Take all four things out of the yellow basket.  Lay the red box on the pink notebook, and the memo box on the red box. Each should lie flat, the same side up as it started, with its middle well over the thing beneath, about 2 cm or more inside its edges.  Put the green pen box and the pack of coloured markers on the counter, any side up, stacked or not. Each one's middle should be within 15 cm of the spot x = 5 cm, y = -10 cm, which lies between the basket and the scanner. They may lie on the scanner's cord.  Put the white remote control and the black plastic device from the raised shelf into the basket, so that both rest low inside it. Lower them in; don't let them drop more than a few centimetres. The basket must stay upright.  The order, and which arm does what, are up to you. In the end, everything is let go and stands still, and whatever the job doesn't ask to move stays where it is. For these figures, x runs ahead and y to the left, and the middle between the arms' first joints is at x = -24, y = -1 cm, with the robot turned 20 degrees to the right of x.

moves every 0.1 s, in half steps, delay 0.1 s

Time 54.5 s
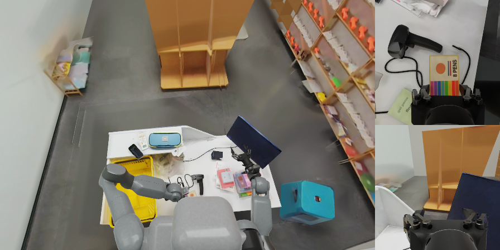C562 R579801370472529591596502529090e591785209 L497853288526596502534492406070e400738299

L500574491501496516490e570530521
L501546498501498507490e547504522
L494522504501500503520
L496508505500500500520
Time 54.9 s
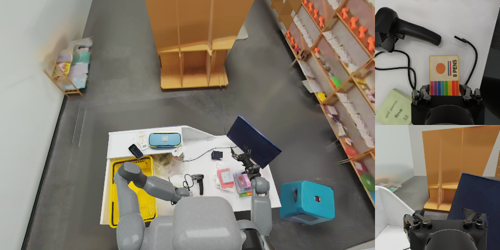C562 R579801370472529591596502529090e591785209 L498868285514599503537498407070e415746304

L499500502500500500517
L497500501502500501506
L499502502
L501502498
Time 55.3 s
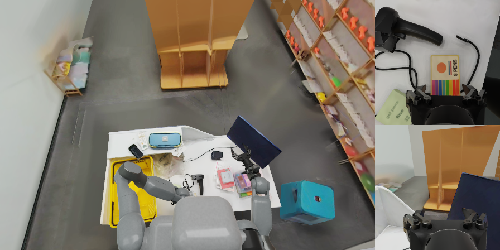C562 R579801370472529591596502529090e591785209 L498869286514599504536498407088e416746304

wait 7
L498484499
L497470501
L487432509503506499500e491432524
L476404518505512498500e481402531
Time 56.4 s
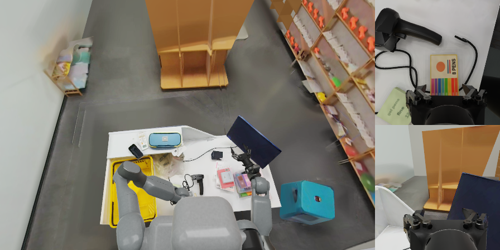C562 R579801370472529591596502529090e591785209 L497865286514599503536498407088e414742305

L457390531510520498500
L439388531512524499500
L430390538513526500500
L430392538513530500500e446350478
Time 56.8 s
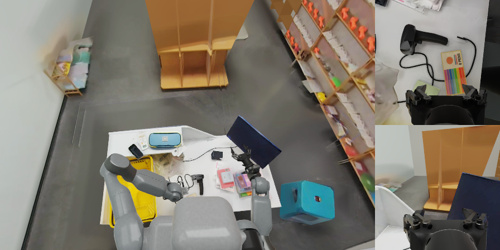C562 R579801370472529591596502529090e591785209 L487843293516598509522505403088e405719306

L426394541515530500500e453340463
L423392542517530501500
L421396543514528504493
L421400547512528503493
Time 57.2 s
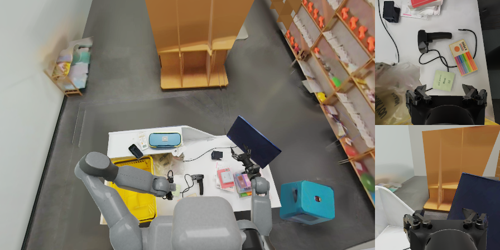C562 R579801370472529591596502529090e591785209 L472822301518597515499515401088e395689297

L418410564511530505491e493354411
L411420569509530509494e509370414
L402432585506532511492
L402442589501530512494
